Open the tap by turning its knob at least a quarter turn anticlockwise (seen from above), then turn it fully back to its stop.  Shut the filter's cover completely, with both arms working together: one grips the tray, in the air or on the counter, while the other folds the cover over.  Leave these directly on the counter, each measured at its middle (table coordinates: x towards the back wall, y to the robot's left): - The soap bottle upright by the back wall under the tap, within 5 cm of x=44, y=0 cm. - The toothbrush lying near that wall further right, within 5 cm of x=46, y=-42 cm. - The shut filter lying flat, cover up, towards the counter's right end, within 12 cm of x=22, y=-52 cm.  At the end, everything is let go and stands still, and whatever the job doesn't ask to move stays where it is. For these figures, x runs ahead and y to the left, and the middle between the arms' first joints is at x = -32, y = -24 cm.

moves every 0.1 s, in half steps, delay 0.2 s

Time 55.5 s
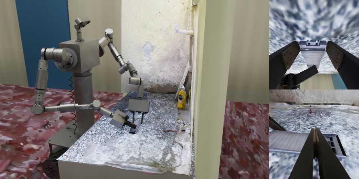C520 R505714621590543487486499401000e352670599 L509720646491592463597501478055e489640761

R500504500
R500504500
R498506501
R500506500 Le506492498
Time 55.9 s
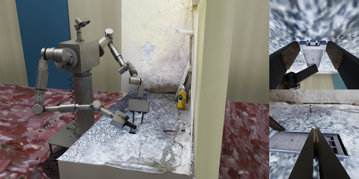C520 R506714621590542487486499401000e352670600 L509720647491592463597500478055e489639761

R500506500 Le506492500
R500504500
R500504500
R500506500
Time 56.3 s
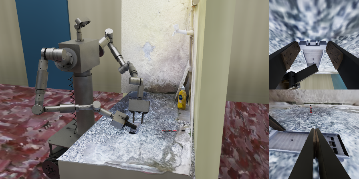C520 R506715622590542488487499401000e352670600 L509720647491592463597500477055e490639761

R500506500
R498506501
R498506501
hold
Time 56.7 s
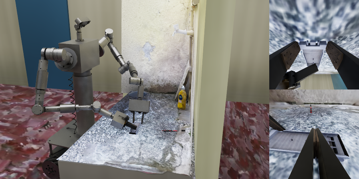C520 R506715622590541488487499401000e352670601 L509720647491592463597500478055e490639761

hold
hold
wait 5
L500500500502500499523
L500500500502500499523
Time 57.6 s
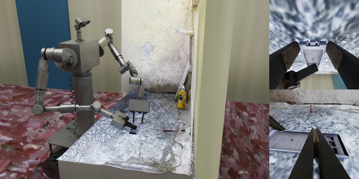C520 R506715622590541488487499401000e352670601 L509720647491592463598500478055e490639761

L498498501500500500511
L501500502
hold
hold
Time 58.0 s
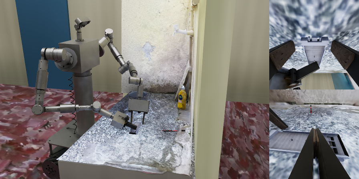C520 R506715622590541488487499401000e352670601 L508719645491592462597500477078e490639761

R498492501 L500488500
R498478501 L500476500
R483460495500500500540 L504458511
R471444489500500500540 L507444525
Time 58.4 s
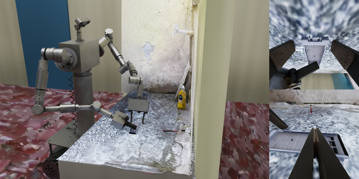C520 R505714622590543487486500401000e351669599 L508717646491592463597501477078e491639763

R446434481500500500540 L514430540
R432424475500500500539 L517426553
R425430474501500502526 L518430557
R426434476500500500506 L516436558e508526540
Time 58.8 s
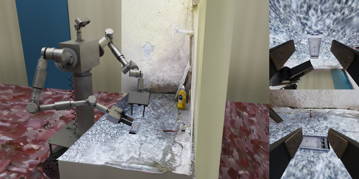C520 R495700619590542488487500401072e343664593 L509702653491592463597500477078e496641769

R457466486 L510464535e494522519
R487494494 L503492509
hold
hold
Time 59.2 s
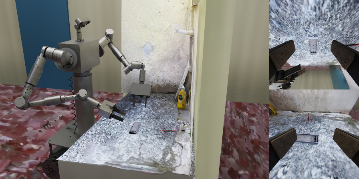C520 R486692616590542488487500401077e334656588 L512694660491592462597500477078e498643775

hold
hold
hold
hold
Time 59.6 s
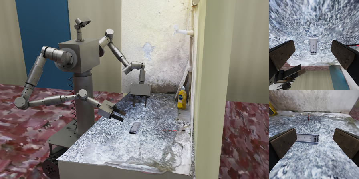C520 R486692616590542488487500401077e334656588 L512694661491592462597500477078e498643775

hold
hold
hold
hold
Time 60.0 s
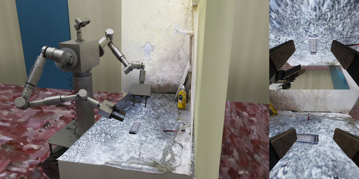C520 R486692616590542488487500401077e334656588 L512694661491592462597500477078e498643775

hold
hold
hold
hold
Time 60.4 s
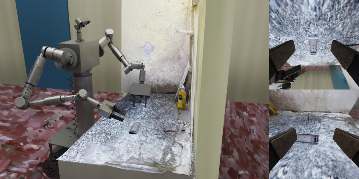C520 R486692616590542488487500401077e334656588 L512694661491592462597500477078e498643775

done
